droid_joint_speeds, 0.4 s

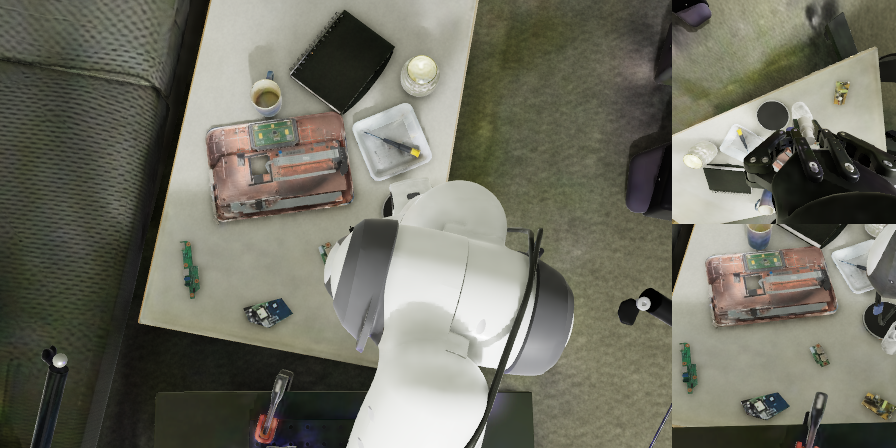R joints -16 56 1 -129 -1 187 -71, 425 -113 135, 2 -1 -100, -82 57 -2, 28. Camera 265 20 1470, 15 0 -99, 0 -100 0

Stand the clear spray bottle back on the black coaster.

[0.02, 0.07, 0.00, 0.32, 0.00, -0.24, 0.02, 1.00]
